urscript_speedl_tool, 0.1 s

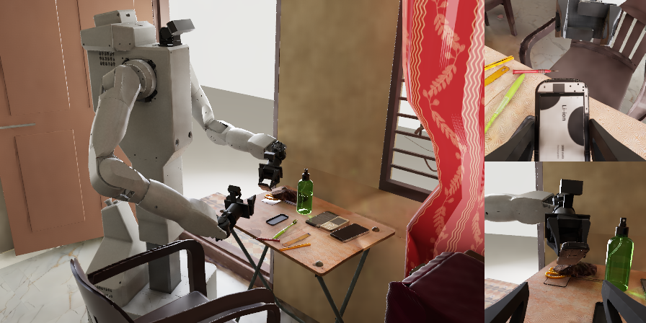R 19 740 1624, 45 -21 87, 89 -1 -46, 62. L 96 744 1749, -33 41 -85, -94 -4 34, 45. Camera 889, 0 34 94, 100 0 0

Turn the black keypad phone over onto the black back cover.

speedl(in_tool([0.043, 0.033, 0.063, -0.08, 0.26, -0.05]), a=5) # right
rq_move(80) # right
speedl(in_tool([0.076, 0.015, -0.002, -0.11, 0.68, 0.09]), a=5) # left
rq_move(157) # left
